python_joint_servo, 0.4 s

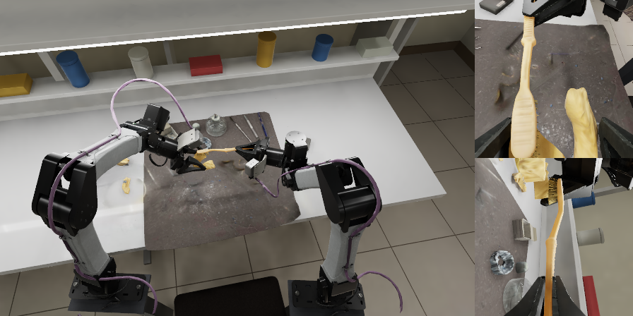R joints 16 114 51 52 -57 -87, 398 -46 168, 28 95 -10, 24 4 97, 5. L joints -16 106 75 -35 51 49, 354 73 168, 3 -82 -57, -98 -15 15, 62. Camera -120 -38 924, 54 0 -84, 3 -100 2
right.servo_j([0.285, 1.995, 0.892, 0.907, -0.992, -1.513])
right.gripper.move(0.005)
left.servo_j([-0.272, 1.845, 1.303, -0.610, 0.895, 0.864])
left.gripper.move(0.062)

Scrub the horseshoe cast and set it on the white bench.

right.servo_j([0.280, 1.966, 0.862, 0.898, -0.970, -1.518])
right.gripper.move(0.000)
left.servo_j([-0.273, 1.845, 1.307, -0.618, 0.903, 0.903])
left.gripper.move(0.022)
